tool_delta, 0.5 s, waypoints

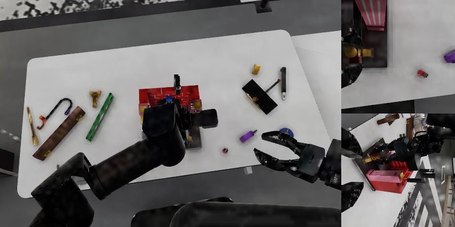R 265 688 166, -74 47 49, 55 0 84, 43. L 57 853 232, 25 97 2, 7 0 -100, 26. Camera 925, 0 93 36, 100 0 0

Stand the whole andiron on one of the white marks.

R500500500500500500499 L500498508499501500474
